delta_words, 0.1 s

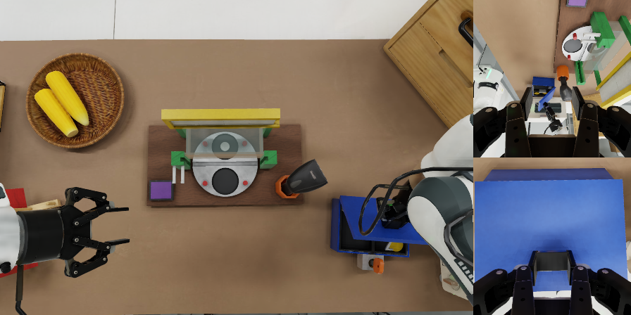R 360 730 -57, -2 89 -46, 100 -2 -8, 35. L -213 559 -50, 60 80 4, -6 0 100, 53. Camera 870, -1 99 13, 100 1 0

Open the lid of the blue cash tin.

R right 2 up 6 away 26 tipnear 10 tipleft 3 close 35 L right 0 open 1
